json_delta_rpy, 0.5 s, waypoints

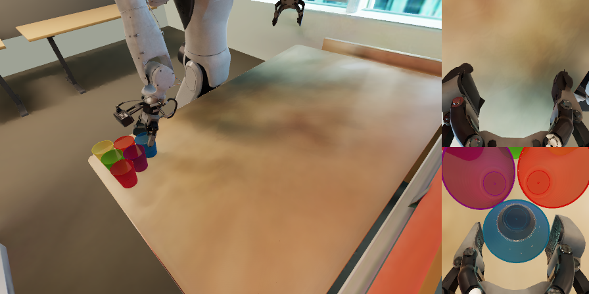R 270 -576 73, 0 -51 -86, -100 -1 1, 80. L 376 107 320, 24 -44 -86, -87 -50 1, 91. Camera 985 -779 616, -59 46 -67, 67 74 -8

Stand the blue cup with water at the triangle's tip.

{"right": {"position": {"x": -0.2, "y": 0.7, "z": -1.1}, "rotation": {"roll": 0.3, "pitch": 0.1, "yaw": 0.4}, "grip": 0.76}, "left": {"position": {"x": 0.2, "y": 0.0, "z": 0.3}}}
